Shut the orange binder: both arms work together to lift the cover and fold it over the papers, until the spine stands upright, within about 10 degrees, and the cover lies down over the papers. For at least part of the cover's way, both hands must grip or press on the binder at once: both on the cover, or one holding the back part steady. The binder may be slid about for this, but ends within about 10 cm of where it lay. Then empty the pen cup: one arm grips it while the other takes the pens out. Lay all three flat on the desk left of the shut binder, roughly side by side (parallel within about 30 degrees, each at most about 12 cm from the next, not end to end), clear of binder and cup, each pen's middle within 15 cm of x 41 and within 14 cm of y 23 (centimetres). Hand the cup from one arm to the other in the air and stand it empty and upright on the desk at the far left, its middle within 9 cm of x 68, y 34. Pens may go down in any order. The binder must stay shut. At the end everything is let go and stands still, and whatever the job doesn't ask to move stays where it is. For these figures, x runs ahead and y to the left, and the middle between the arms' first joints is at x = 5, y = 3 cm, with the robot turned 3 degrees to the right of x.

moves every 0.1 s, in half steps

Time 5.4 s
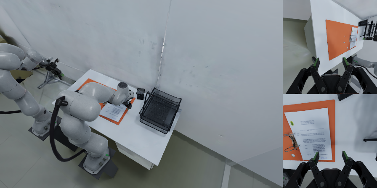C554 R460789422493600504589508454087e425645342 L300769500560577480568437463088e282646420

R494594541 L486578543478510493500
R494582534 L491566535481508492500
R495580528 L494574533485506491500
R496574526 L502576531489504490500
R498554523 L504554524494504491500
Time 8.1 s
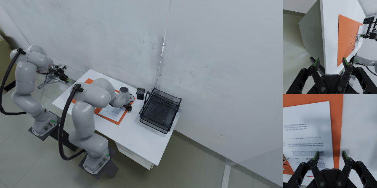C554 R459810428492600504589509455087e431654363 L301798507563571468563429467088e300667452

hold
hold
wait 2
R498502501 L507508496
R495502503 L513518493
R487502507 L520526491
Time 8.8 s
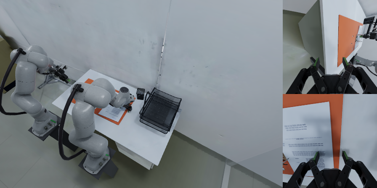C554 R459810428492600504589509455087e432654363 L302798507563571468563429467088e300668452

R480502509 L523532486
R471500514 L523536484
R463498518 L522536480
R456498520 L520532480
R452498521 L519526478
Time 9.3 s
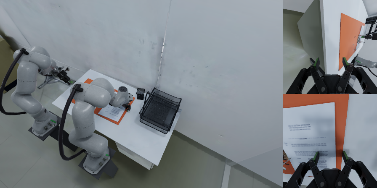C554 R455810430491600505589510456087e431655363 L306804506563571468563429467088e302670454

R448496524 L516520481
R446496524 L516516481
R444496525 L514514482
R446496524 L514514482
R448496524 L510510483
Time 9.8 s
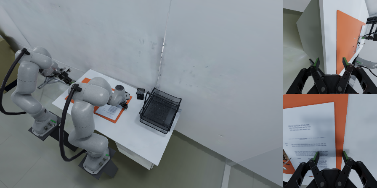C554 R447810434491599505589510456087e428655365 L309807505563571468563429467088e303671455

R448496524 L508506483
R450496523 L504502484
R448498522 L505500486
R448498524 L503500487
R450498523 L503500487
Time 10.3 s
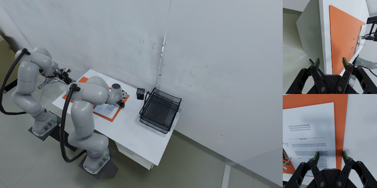C554 R440809438491599505589511456087e426655366 L309808505563571468563429468088e304672455

R450498521 L503500487
R454500520497502495500 L504498491
R464500513497502495500 L503494495
R468500512496502493500 L499492498
R474500511494502493500 L498490501
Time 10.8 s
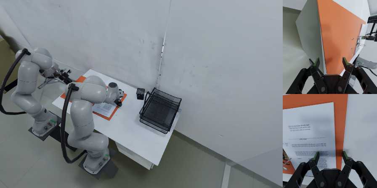C554 R433810441491599505589510455087e423656367 L309809503562571467563430467088e304672454

R478500510494502493500 L498490501
R481500507494502493500 L500492500
R483502505494500493500 L502496499
R485502504494500491500
R486504502494500491500
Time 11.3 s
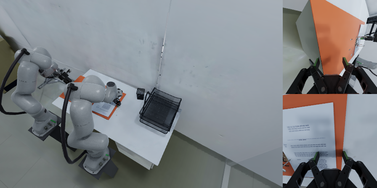C554 R431810443493600504589508455087e421656368 L309808503563571468563429467088e304671454

R487504499494500491500
R491504498494502491500
R493504498492502492500
R493506496491502490500
R495510495491502488500
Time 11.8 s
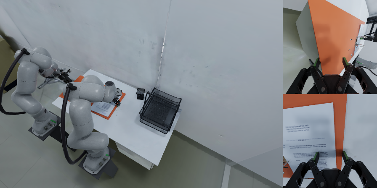C554 R430810443496600503589505455087e420657369 L309808503563571468563429467088e304671454

R495510495491500490500
R495510495494502491500
R496512493494502493500
R498512492494502493500
R498512492495502495500
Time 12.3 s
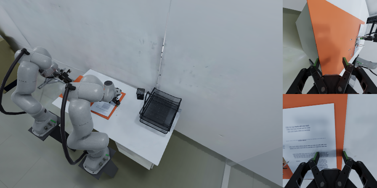C554 R430810444498600502589502455087e419657369 L310808503563571468563429467088e304671454

R497512490495502495500
R497512490495502497500
R497512490495502497500
R497512490495502497500 L495488497
R497512490495502497500 L495474495
R497512490495502497500 L494460493500498500500
R497512490495502497500 L493446489
R497512490495502497500 L500428484
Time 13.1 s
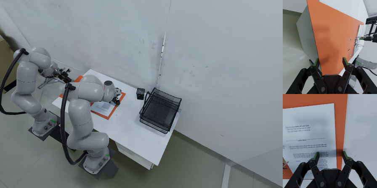C554 R430810444499600502589502455087e418657369 L309806504563571469563430467088e303670453

R497512490495502497500 L507414478
R497512490495502497500 L516400475496498501494
R497512490495502497500 L524390471494498502494
R497512490495502497500 L531382467494498502479
R497512490495502497500 L541378460493500498485
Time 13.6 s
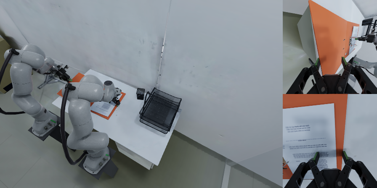C554 R430810444499600502589502455087e418657369 L310791504563572471564431467075e299659443

R497512490495502497500 L539398461495502497485
R497512490495502497500 L539400459495502497479
R497512490495502497500 L533402460494500500481
R497512490495502497500 L524414467494500500481
R497512490495502497500 L532412465496500501476
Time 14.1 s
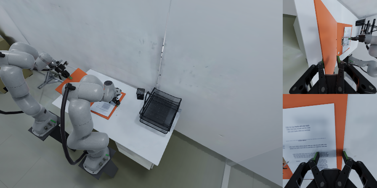C554 R430810444499600502589502455087e418657369 L317775500564571470563430467047e292651430

R497512490495502497500 L537410461496500501481
R497512490495502497500 L532422465496500501481
R497512490495502497500 L541424460501500510488
R497512490495502497500 L547428459507500521493
R497512490495502497500 L538442465507498519493
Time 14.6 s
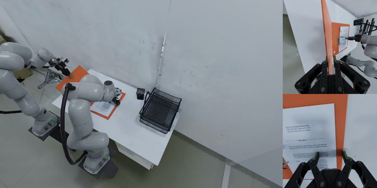C554 R430810444499600502589502455087e418657369 L324764496560575470567433466022e285646418

R497512490495502497500 L552436460513498526500
R497512490495502497500 L554438455517498533500
R497512490495502497500 L540450463514498529500
R497512490495502497500 L552448460516498529500
R497512490495502497500 L553454459516498531500
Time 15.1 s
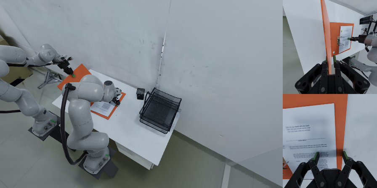C554 R430810444499600502589502455087e418657369 L335756491545586477577449461021e275643404

R497512490495502497500 L543464466514498529500
R497486490495502497500 L553462464517498533500
R497458490495502497500 L556462463518498537500
R497448490495502497500 L549468467517496533500
R516430475 L551472466517496533500
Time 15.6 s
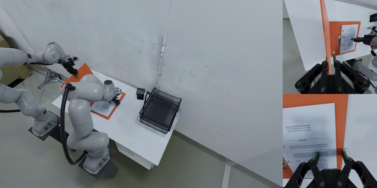C554 R430809444499600500589501455087e418656368 L347750484527595486585469457021e273643397

R532414457501502496500 L550478469517496533500
R548402440503502495500 L550480470517496535500
R536414441 L535482483515498525500
R539422426 L538480488515498525500
R542430417505500497500 L539482492515496527500
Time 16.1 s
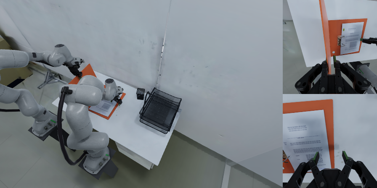C554 R437800439501600501589500454087e420651360 L356749477512599495588487454021e276643395

R554434407505498497500 L549482489516496531500
R547442420506498498500 L544484493511496528500
R547440420508498498500 L547490492512496530500
R550440421508498498500 L550498493511496534500
R555438416510496497500 L556502492514494538500
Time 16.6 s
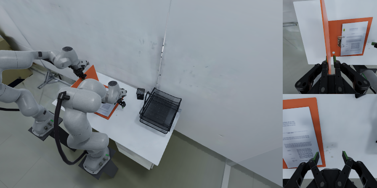C554 R448794428502600502589499454087e422647349 L365747472497600504589504454021e281642395

R541446427510496497500 L548502496510496532500
R543444425510498497500 L551504497512496532500
R542444423510498497500 L549504500513494534500
R549440417510496497500 L553504497516494537500
R537446428510496497500 L548500500514494529500
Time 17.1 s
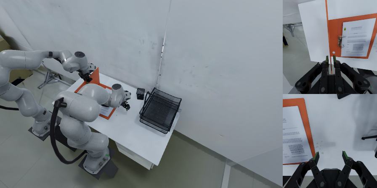C554 R459789418504600505589498455087e424644338 L374749467481598511586522455021e291643400

R536446424510498499500 L552504501514494531500
R538446422510498499500 L552506501515494533500
R544444416510496497500 L555508498518494537500
R533450427508498498500 L550506501516496529500
R528442426508498500500 L556510500516496529500
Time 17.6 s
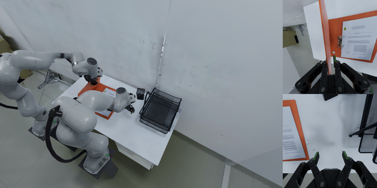C554 R470783408506599508589499455087e424643326 L383751462466592518581538457021e303646406

R525434428508496500500 L558510499516494529500
R530426424510496497500 L562508498516494531500
R521436437510496497500 L552506503515494525500
R510424444510498499500 L560510499513494519506
R501412450510498499500 L562512498512494515506
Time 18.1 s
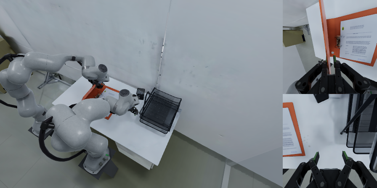C554 R478774400506599511590499455087e420643312 L392755458455587522576550459024e316651410

R500398452508498498500 L567514495512494513506
R498412459508498498500 L554508500509494512500
R497414464507498496500 L559516497509496512516
R496418468507498496500 L567524495512496513516
R496428470505498497500 L565524496512494513515
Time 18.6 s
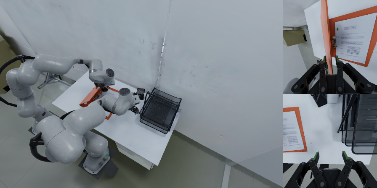C554 R479762396506599514589501455087e415646299 L402759453452584523574554460041e326657413

R495444474505498497500 L568538491510494508520
R494460479 L570550490507494504516
R493474481 L559548497506494500516
R491482482 L556556500506494500522
R491484482 L556564502506496498514
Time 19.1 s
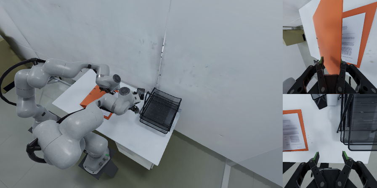C554 R480758395507599515590501455087e413647295 L412769448451584523574554460065e336666414

R491484482 L549556504506496498514
R492484484 L547566504506496500515
R491484488 L545574505506496500513
R492488494 L537562509509496502512
R493494498 L537566509509496502500
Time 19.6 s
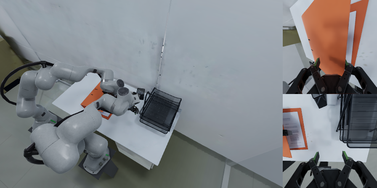C554 R479756393508599515590500456087e411649292 L418781444452585522575552459086e343673415

R496498499 L536568511509496502500
L538572511509496502500
R501504502 L540576510511496501500
R503504503 L537568513511496501500
R503502503e513498503 L533560514511496501500
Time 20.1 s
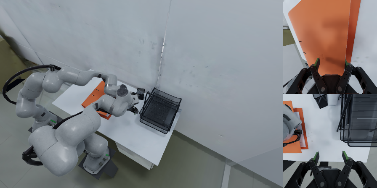C554 R478755392508598516590500457087e410650290 L423794442452585521575552459086e349682416

R505502503e513498503 L531550517511498501500
R503502505 L530542519511498501500
R502502506 L535528516511498501500
R500502506 L542518512511496501500
R500502508 L542496510509496496500
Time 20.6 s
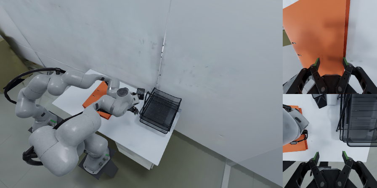C554 R478756392508598516590500456087e411650289 L428801440453586521575551459086e353689415

R500500508 L536478511506496490500
R502500506 L521474515504496493500
R505500505 L510468516501494489500
R507498502 L502468516499494490500
R507500502 L495468514497494490500
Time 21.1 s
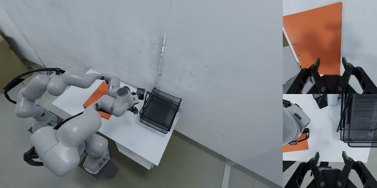C554 R478756393508598516590500456087e412650289 L434797440459589521578547459086e353688415

R504500501 L486470510497494490500
L481474507496494491500
R502504499 L480476503494494491500
R502504499 L478476502494494491500
L480480501494494493500
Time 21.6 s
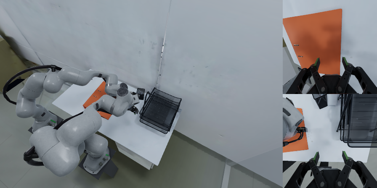C554 R478756393508598516590500456087e412650289 L434793441465591520581541458086e349682416

L479486499495496497500
L479492499496496499500
L483496498496496501500
L485498500496496501500
L486498502496494501500
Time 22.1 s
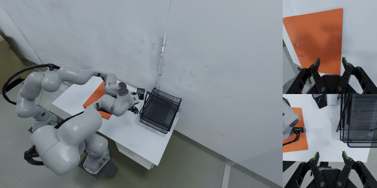C554 R479756393508598516590500456087e412649290 L433792441466592519582539458086e348680417

L488496503
L490496503
L494496502
L498498499
hold
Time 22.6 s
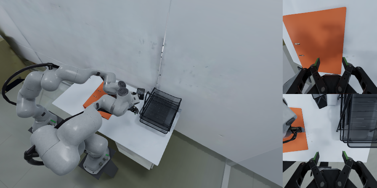C554 R479756393508598516590500456087e412649290 L431791442465592517582539459086e347679418

hold
hold
hold
hold
L506470500502500499489
L508442500502500499489
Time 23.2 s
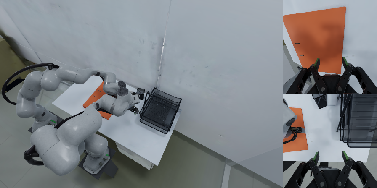C554 R479756393508598516590500456087e412649290 L432791441465592517583539459081e346678418

L494434508499494498484
L477434514499488498493
R498506525504510491500 L458450523496474493493
R497512552510522481500 L444470529496462491500
R494520574512532474500 L429486535495452487500
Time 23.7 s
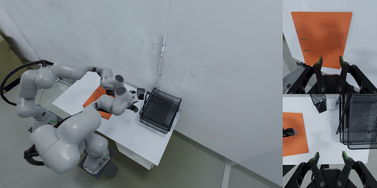C554 R479755397512598518588498453087e412649291 L429781443467594512588535467068e342673418

R492532581511538472500 L424494540494450483500
R496538580511540472500 L415496541493448481500
R502538580513542472500 L411494540495448481500
R507536581513542472500 L409492538495448483495
R507534583515542471500 L410490536495448483495
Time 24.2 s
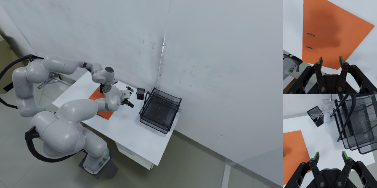C554 R476760414539590522571486431087e407644310 L414781452477597496597523499066e328662421

R510528588515542471500 L412490533495450483493
R512524594518542473500 L414490535497450480500
R513522598518542473500 L414492535497450480500
R514520600518542473500 L414490537497448480500
R516518601518542473500 L414490537495448483500
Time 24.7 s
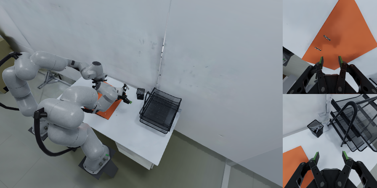C554 R475764428559578519551481416087e408643329 L400781458490599486595514528061e316654420

R515518604520542472500 L416488536495448483500
R513522604520542474500 L419488538497450482495
R513526604520544474500 L421488537497450482495
R510532603518544475500 L423488537497450480493
R506536602518544473500 L423486537497450480500
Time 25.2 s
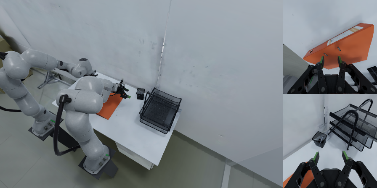C554 R475765446579561509522485404087e425648350 L383781466508598481579505561055e304648416

R506544594518542473500 L423486537497452480500
R508548587517542471500 L423486539497454480500
R514558579514538474500 L431494537497456480500
R522566575510536477500 L436500533497456480500
R527578565509530479500 L451518527498466486500
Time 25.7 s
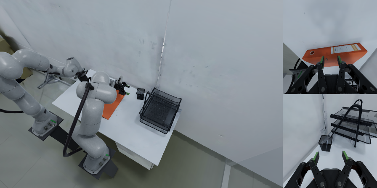C554 R474773461588547496499494400087e437664374 L369782473525595482554501584054e297645412

R534584557509528479500 L460534523499478490500
R531570540506522484500 L478532518502490493500
R528560530505520486500 L493548514503498495500
R524544521503516487500 L505560513
R521530517503514487500 L512570513503506497500
